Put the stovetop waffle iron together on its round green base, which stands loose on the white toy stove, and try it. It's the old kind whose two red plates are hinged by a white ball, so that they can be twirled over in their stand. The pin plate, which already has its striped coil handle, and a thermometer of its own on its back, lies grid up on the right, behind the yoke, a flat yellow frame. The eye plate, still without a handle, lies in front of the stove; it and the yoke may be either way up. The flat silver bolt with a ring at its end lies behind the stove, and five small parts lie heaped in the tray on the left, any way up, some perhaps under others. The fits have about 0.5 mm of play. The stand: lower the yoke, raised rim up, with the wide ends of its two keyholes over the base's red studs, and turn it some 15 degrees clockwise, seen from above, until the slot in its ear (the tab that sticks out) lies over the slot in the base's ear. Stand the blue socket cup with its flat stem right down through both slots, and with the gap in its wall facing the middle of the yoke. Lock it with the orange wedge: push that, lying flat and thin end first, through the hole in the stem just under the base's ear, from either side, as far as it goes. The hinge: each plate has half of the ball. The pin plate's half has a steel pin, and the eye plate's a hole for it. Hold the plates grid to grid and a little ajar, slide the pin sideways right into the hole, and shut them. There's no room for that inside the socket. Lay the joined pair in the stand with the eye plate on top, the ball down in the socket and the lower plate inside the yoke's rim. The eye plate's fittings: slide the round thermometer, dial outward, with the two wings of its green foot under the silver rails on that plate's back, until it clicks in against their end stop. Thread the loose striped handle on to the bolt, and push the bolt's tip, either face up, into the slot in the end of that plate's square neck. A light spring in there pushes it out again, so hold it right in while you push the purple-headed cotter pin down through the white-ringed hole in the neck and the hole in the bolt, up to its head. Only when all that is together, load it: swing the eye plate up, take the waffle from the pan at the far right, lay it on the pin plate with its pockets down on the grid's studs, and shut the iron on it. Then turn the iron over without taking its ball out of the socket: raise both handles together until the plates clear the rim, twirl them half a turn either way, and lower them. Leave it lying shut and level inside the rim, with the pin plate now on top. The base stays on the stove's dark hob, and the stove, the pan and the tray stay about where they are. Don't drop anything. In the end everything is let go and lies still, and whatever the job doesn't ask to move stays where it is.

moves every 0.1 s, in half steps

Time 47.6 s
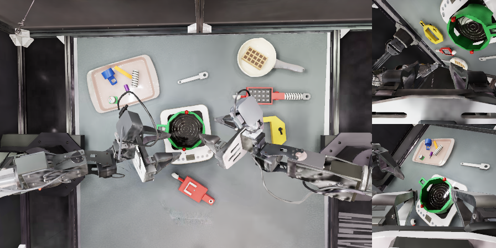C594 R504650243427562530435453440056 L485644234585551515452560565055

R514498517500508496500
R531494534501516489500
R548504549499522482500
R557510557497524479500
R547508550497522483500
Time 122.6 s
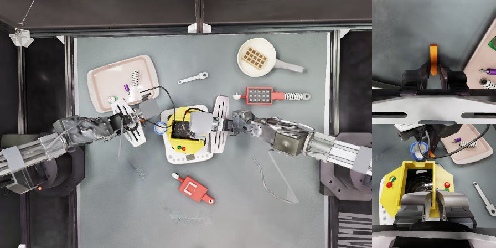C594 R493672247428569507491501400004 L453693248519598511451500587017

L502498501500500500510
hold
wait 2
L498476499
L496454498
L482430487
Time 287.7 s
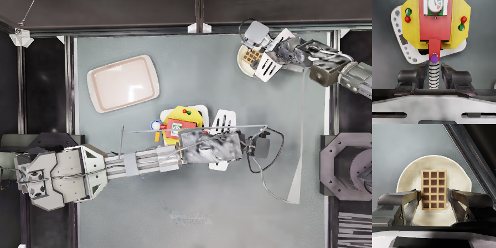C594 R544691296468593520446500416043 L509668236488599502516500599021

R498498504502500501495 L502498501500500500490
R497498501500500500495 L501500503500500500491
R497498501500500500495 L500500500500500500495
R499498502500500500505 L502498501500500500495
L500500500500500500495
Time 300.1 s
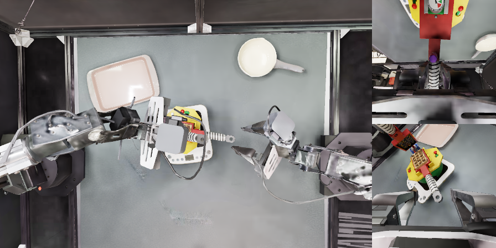C594 R524657236422560520448458426054 L494639238565575488515503599019

R533534504477518531500 L555534495514504542500
R530532501478512529500 L550534497514504542500
R531532499478512529500 L548538496513504543500
R530530496476510528500 L543540498513504543500
R528528496474512528500 L541538497512502541500
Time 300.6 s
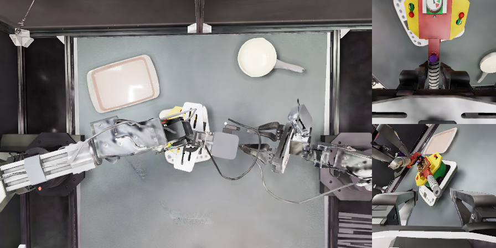C594 R528659235411541519457431442054 L503651236533594492516502599019

R528522497472510527500 L535538496511502538500
R527520495470510526500 L532534497510502535500
R528518497469510523500 L525520498508502526500
R526516497469508523500 L522508501508500517500
R523514497469508523500 L517500501507500510500
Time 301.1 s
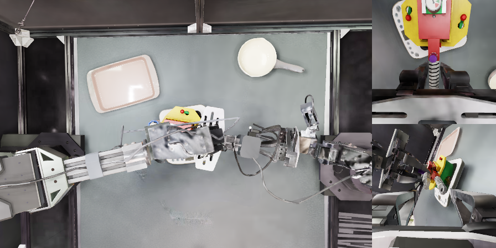C594 R531659234404522517473411463054 L507662236507600497517502599019

R523512497469508525500 L515498500505500509500
R521514498467508524500 L515496500506500507500
R519514502466508522500 L514494502506500507500
R510528502465506519500 L514494502506500507500
R503542499464504516500 L515494500506500507500
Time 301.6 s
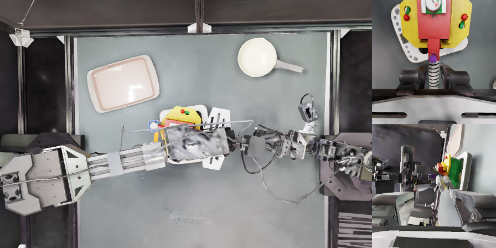C594 R531660234402507517491401490054 L508667236496600499517502599019

R497544497474502508500 L513490500506500505500
R493538497488500501500 L511486501505500503500
R494534493495498496500 L508484502
R497528492 L508484502503498499500
R500526491 L509484500
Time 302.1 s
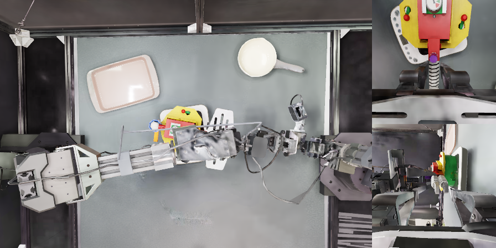C594 R529666234402505517495400498054 L508668236491600500517502599019

R500524491 L509488500503500499500
R499526493498498495500 L509488500
R501526494496498494500 L508488502503500497500
R504520495 L506488501
R507514494 L506488501
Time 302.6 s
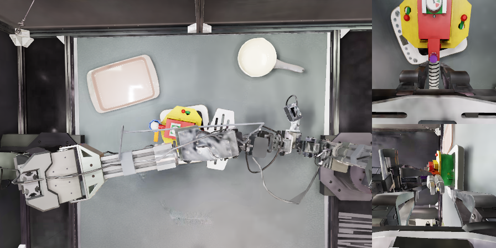C594 R527668234402506517494400500054 L509668236489599500517501599019

R508512493 L508488502
R510512493 L508488502
R510512493 L509488500
R511514496 L507488499
R508508497 L506488501
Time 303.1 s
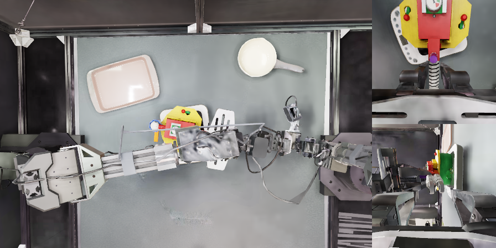C594 R527669233402506516494400500054 L509669236489599501517501599019

R506506496 L506488501
R506504496 L506488501
R505502498 L505488503
R503502497 L506488501
L506486501
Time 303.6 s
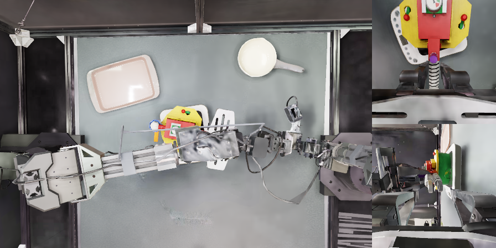C594 R528670233402507516492400500054 L509669236489599501517501599019

L506488501
L506488501
L506488501
L502492501501500498518
L497500501500500500518
L500498500500500500512
L502490501
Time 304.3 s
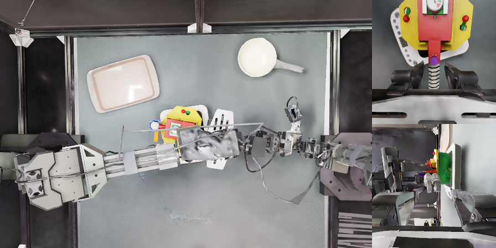C594 R528670233402508516492400500054 L508671236487599500517502599036

R485498504501500503500 L504484502
R469500505502500505500 L505482503
R455500508501500507500 L507456503501500494500
R448498507500502509500 L505434503
R452498509500502509500 L501408503503498488500
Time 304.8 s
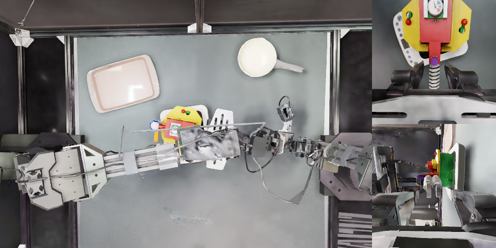C594 R522670233401504516496400499054 L507668236485599500517503599036

R455496508498502508500 L494396499504496482500
R463498509498502508500 L489388499505496480500
R462496507499500506500 L478392494505494480500
R464496507 L470400493505494480500
R462496507 L465400490504494478500
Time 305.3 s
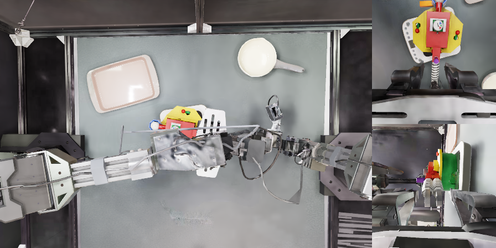C594 R515670234401501517498400498054 L502651235494600502513499599036

R472494504 L477424492504496482500
R481496502 L473428492503494484500
R489496504 L463428490504494482500
R491494505 L453416487504494478500
R492494503 L470434488502496481500
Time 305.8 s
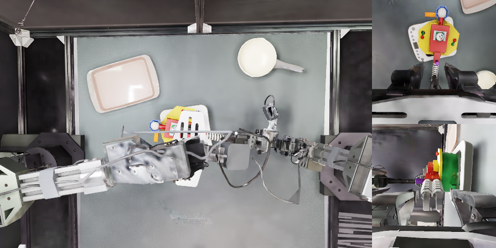C594 R513670234401501517498400498054 L494638235504600503508496600036

R492494503 L464442488501496483500
R495494502 L452442484502494481500
R497496503 L442432482503492479500
R497496501 L462450487501494483500
R499498502499500502460 L457460484501496483500
